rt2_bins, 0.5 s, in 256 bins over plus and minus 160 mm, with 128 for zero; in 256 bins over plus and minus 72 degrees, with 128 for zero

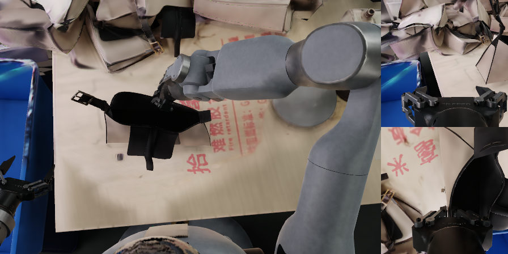R 433 27 134, 12 40 -91, -96 28 0, 8. L 295 331 162, 76 -24 -60, -30 -95 1, 102. Camera 83 -38 1264, 23 -2 -97, -9 -100 0

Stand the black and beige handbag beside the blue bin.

0 143 169 125 128 128 124 255 128 128 128 128 128 128 0
